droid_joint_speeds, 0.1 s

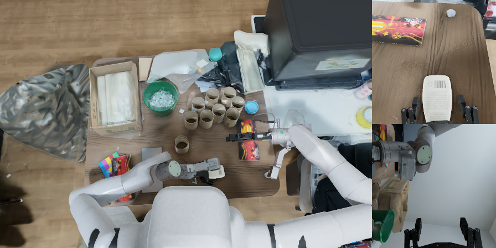R joints 57 77 -80 -99 -63 -52 -56, 324 -148 300, -1 100 0, -18 0 98, 66. L joints -30 35 72 -115 -29 45 -15, 251 -95 35, 9 -70 -71, -99 -13 0, 69. Camera 54 9 1201, 34 0 -94, -3 -100 -1

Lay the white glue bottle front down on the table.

[0.00, 0.00, 0.00, 0.00, 0.00, 0.00, 0.00, 0.04, -0.07, 0.23, -0.22, -0.42, -0.22, 0.28, -0.05, 0.00]
